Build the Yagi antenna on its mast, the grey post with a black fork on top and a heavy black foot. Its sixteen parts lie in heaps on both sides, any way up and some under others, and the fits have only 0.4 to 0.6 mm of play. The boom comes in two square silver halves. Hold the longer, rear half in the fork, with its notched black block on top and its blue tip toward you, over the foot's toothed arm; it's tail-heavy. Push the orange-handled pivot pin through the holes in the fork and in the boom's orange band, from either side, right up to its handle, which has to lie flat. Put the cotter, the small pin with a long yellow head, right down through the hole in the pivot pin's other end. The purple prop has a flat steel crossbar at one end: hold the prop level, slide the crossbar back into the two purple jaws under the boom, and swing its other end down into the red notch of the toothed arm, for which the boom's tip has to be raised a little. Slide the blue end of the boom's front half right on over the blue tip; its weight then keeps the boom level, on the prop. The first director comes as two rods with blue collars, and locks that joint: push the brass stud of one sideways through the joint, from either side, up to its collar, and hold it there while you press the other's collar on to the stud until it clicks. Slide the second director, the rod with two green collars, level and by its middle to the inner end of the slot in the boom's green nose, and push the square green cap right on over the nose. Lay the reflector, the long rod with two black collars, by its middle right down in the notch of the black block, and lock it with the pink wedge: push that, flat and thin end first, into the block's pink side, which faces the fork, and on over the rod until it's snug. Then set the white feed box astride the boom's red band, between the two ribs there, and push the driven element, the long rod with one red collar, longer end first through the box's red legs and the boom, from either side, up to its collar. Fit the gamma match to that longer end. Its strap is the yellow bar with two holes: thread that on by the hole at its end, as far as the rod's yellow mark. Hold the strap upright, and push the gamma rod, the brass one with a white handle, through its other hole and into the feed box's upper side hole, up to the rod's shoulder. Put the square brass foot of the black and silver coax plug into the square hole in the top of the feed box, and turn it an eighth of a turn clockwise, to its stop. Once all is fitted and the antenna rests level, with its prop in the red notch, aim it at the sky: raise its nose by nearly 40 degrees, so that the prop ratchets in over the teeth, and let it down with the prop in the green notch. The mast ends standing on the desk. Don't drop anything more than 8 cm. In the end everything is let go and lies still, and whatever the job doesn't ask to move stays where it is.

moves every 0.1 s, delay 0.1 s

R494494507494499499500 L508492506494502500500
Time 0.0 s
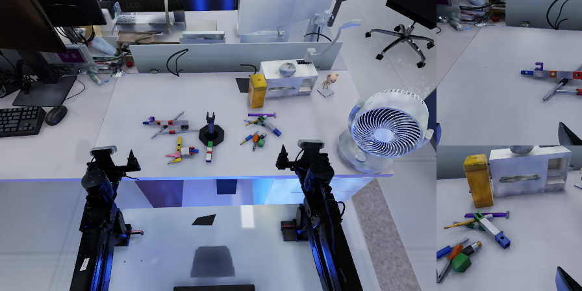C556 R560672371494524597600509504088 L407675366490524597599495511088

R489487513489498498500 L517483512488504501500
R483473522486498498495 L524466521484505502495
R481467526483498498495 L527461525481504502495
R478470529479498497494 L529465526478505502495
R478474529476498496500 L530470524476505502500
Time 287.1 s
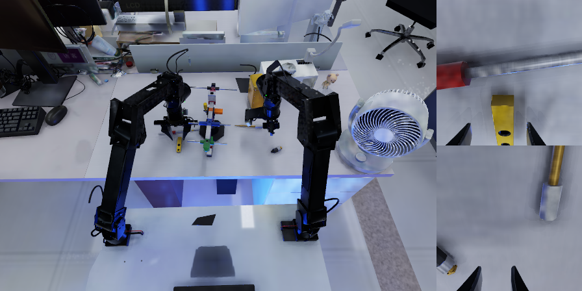C556 R545694403512599500509499600022 L451702395498596472600502503041

L503505502503500498460
L503500503502500498460
L502499502501500499472
L501499501501500499485
L501500501501500499485
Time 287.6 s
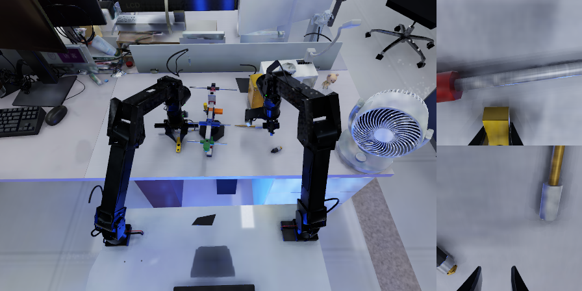C556 R545694403512599500509499600022 L452704395500596473600501503015

L501499501501500500485
L500489507
L498478512
L495473516
L492476515
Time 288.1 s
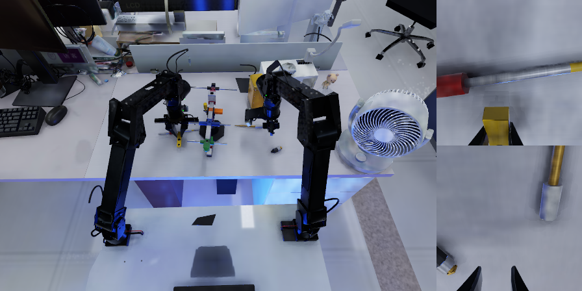C556 R545694403512599500509499600022 L452697401501597477600500504015

L493487507497501501490
L496496498497502501490
L499500496
L500501498
hold
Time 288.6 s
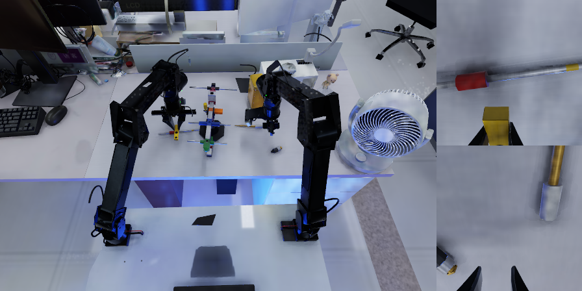C556 R545694403512599500509499600022 L450694403501597475600500504015

hold
hold
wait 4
R494494496502501509500 L489488503503502501490
R488489492504501518500 L479477507507505502490
R480480490507502528505 L467462510512508504490
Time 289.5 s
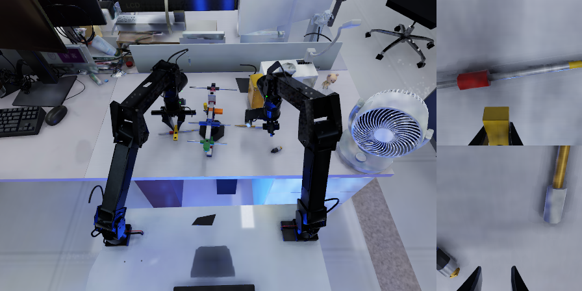C556 R543693401504600500510500600022 L448692403498597477600502500015

R476477490510502533505 L460453511514510506490
R472476489510502535505 L458452509514510507490
R471475490511501536500 L458453504513510508490
R471473492511501536505 L457453501513510509490
R472471492511501536500 L457453499513510510490
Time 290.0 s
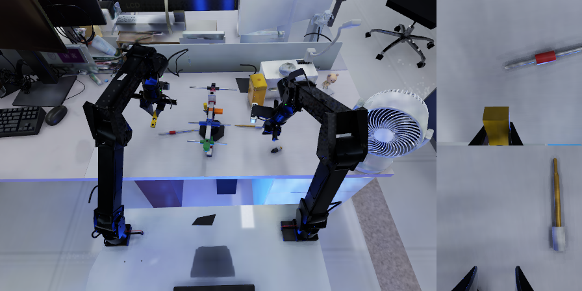C556 R533683394454588513516494599029 L429670405485599497598514486015

R473471493512502536500 L458454497512509511490
R473470493512503536500 L458454495511509511490
R475470495511503534500 L475461495510514507490
R478470497511502532500 L492468496508520504490
R482473495509501529500 L525488504505525496490
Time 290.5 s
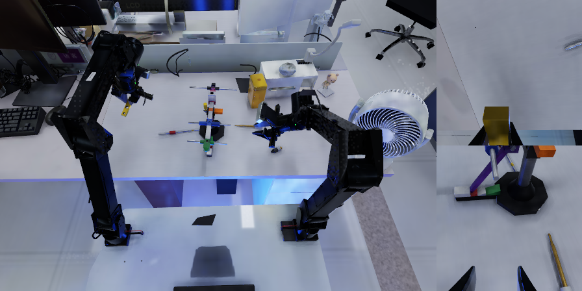C556 R523673390419552527525490596031 L415651402474595515591529471015

R484474492508499526500 L548503509502528490490
R486475492507498521500 L562511510500529485490
R488477492507498518500 L563511508500529485490
R490480492506499516500 L563509505500529485490
R491481492505498515500 L564508502501529485490
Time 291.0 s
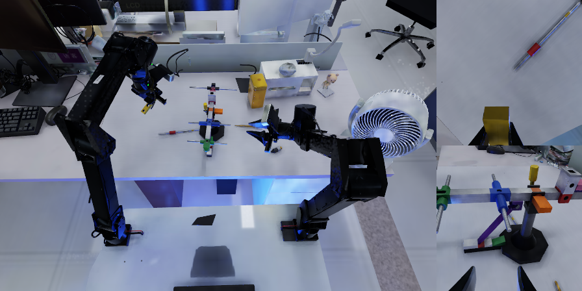C556 R517666386407522531529491595031 L439655404501598520573513433015

R492482493505498513500 L565505498502529484490
R493484493504499512500 L564503496502529483490
R493485493504499511500 L564501492502530483490
R493485494504499511500 L564500489503530483490
R496489496503500507500 L564496486505530482490
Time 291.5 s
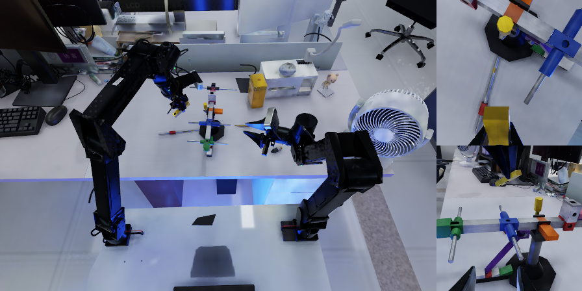C556 R514661382405504530530493595031 L468658401532594512538499407015

R499492498502500504500 L563495483505530482490
R500495501 L561494479505530481490
R500497501 L560493475505530481490
R500497500 L556490474505529480490
R500497500 L551490473505527481490
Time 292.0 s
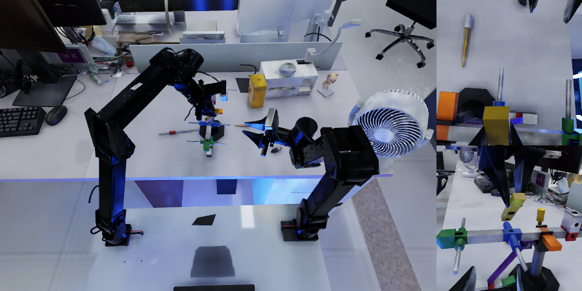C556 R514660382405500530530493595031 L495657391557582497492501400015

R500498500 L540489477504522483490
L531490481503517486490
L519493490502510490490
L510494497501505494490
L505494500501502496490
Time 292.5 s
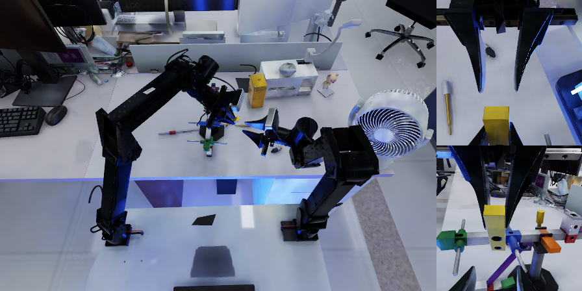C556 R514659382405500530530492595031 L507655383567573485471508405015

L503495500500501497490
L503495500500501497490
L503495500500501497490
L503496500
L502497501
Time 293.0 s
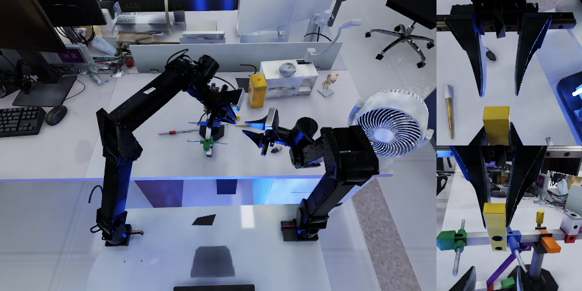C556 R514659382405500530530492595031 L508654383568572485470508405015

L501498501
hold
hold
hold
R494499502
R488499504500501499500
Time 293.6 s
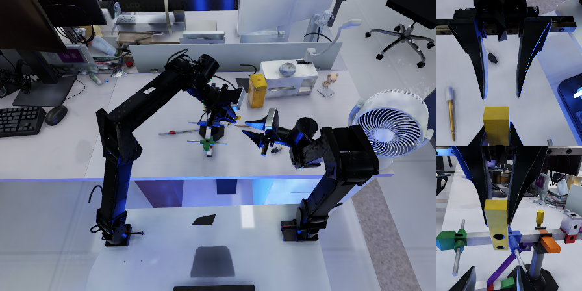C556 R513659382405500530530492595031 L508654383568571485470509405015

R485499505
R485499506
R487499505
R489500505
R491501505
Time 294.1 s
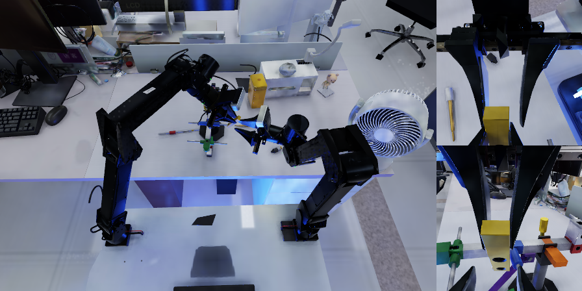C556 R507658384405500531531493595031 L508654383568571485470509405015

R492501505
R493501504
R493502503
R493501503
R493501503
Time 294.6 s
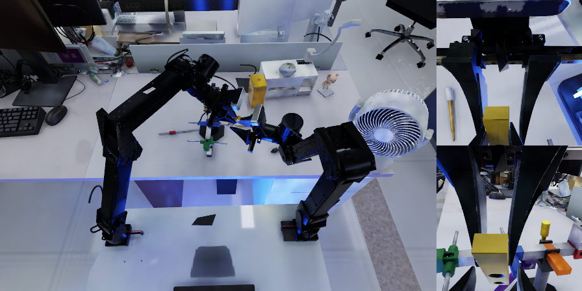C556 R503658385405501531531493595031 L508654383568571485470509405015

R496501502501500499468
R499501502500500499468
R500501501500500499481
R500501500500500500484
R500501500500500500484
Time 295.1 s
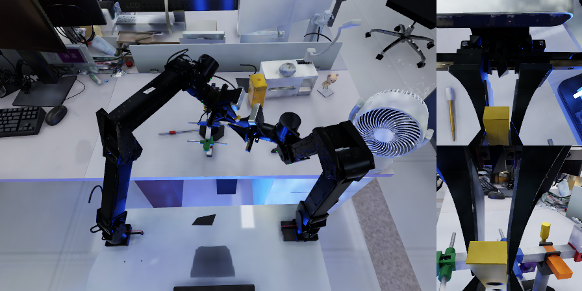C556 R502658386405501531531492595016 L508654384569571485470509405015

R500500500500500500484
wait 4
L500500500500500500515
L500500500500500500515
L500501500500500500513
hold
hold
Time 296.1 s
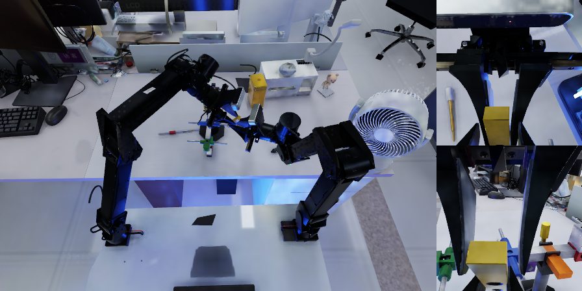C556 R502658386405501531531492595016 L508654384569571485470509405029

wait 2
L492492502
L484484503
L478479504
L477479503
L487486499
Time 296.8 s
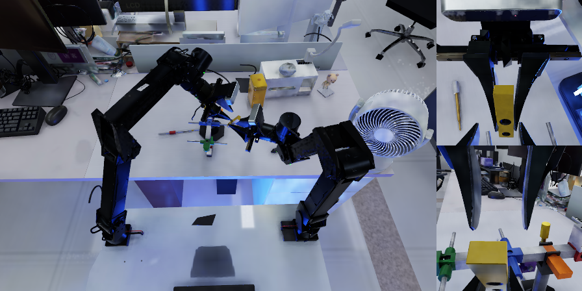C556 R502658386405501531531492595016 L502647386569571487471510405029

L495496497
L499502497
L500501498
L500500498
L500500498
hold
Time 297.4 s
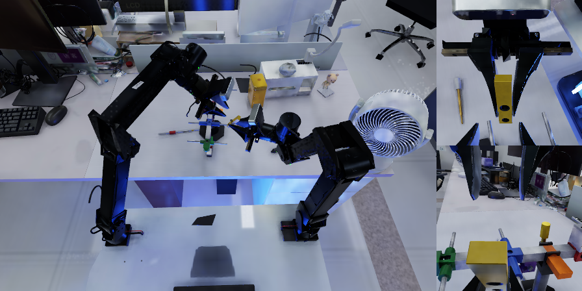C556 R502658386405501531531492595016 L500646386569571485470509405029

hold
hold
hold
L491502510499497499500
L481505521498495499500
L473509529498493499500
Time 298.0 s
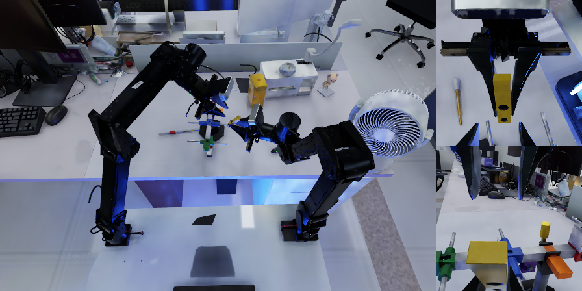C556 R502658386405501531531492595016 L497646388570570486473508404029

L472512528498494498500
L475512524497495498500
L476515523498495497500
L474519521498494498500
L474518520499494498500
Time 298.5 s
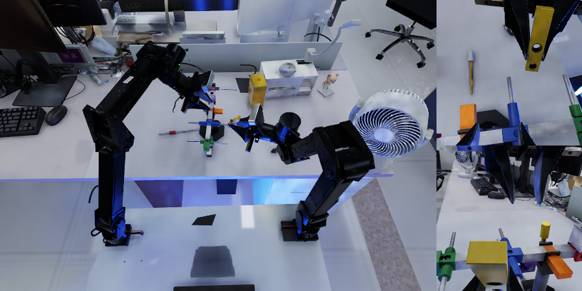C556 R502658386405501531531492595016 L484655399573568489483502401029

L473515518501495497500
L473515516501495496500
L472516515501495496500
L472517513501494496506
L471517510501494496506
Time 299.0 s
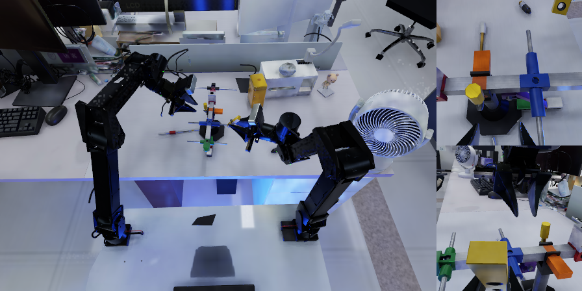C556 R502658386405501531531492595016 L470665406576565495493500400032

L471516510501494497500
L470516508501494497500
L469517506501494496500
L469517505501494496500
L471518503502494496500
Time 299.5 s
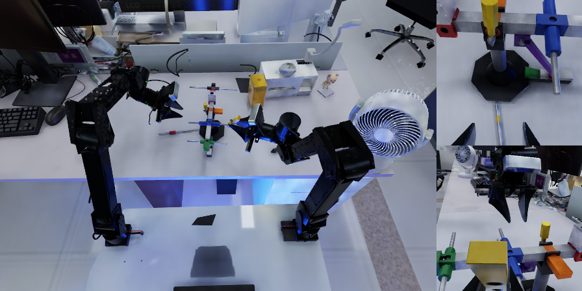C556 R502658386405501531531492595016 L455675408579561502503498400035

L472519501502494496500
L473520501502494496500
L474521501502494497500
L478519499502495497500
L483517499502496498500
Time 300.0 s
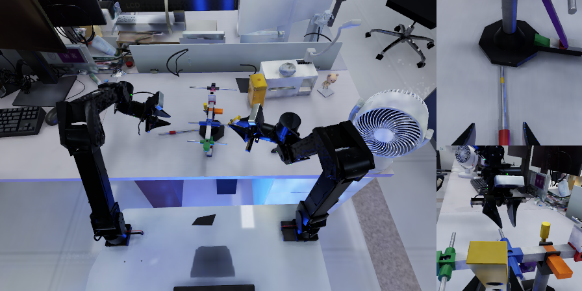C556 R502658386405501531531492595016 L443685407582557510513498401035

L486514499501497498500
L491509499
L492508498500498498500
L494508498
L493508498
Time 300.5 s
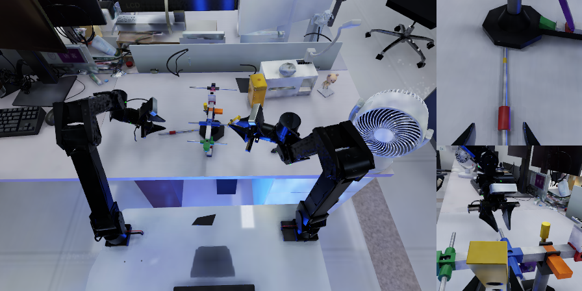C556 R502658386405501531531492595016 L438690407582555513517499401035

L494507498501498499500
L494507497
L494506498
L494504499500498499500
L496503499
